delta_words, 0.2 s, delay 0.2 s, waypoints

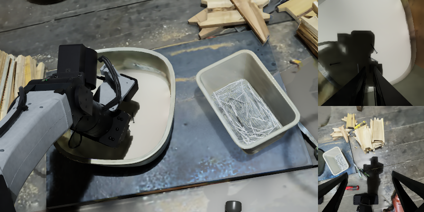R 288 403 251, 2 88 48, 100 1 -6, 98. L -204 674 280, 10 98 19, 90 -1 -44, 18. Camera 719, -15 89 43, 99 17 0

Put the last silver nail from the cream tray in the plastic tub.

R right 0 L left 11 up 6 away 2 cw 1 close 1
